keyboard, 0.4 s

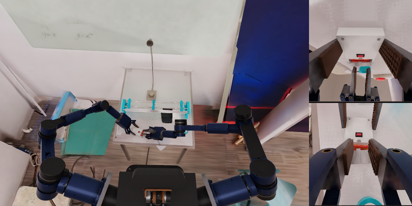R -56 1294 493, -68 67 30, 34 -6 94, 22. L -125 1319 517, 56 80 -21, 35 1 94, 54. Camera 1334, 1 87 50, 100 -1 0

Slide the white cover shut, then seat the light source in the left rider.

R> r1 s1 x1 L> x8
